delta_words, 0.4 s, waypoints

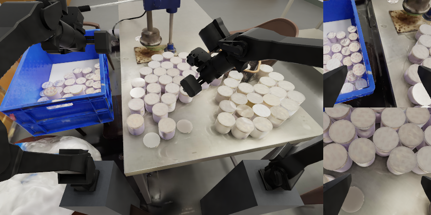R 115 393 434, -36 85 39, 72 -1 69, 86. L -247 283 492, -1 67 75, 100 1 1, 86. Camera 552, -1 77 63, 100 1 0

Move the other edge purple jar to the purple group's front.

R right 150 up 81 away 58 tipaway 10 cw 28 tipleft 6 open 1 L up 1 tipaway 0
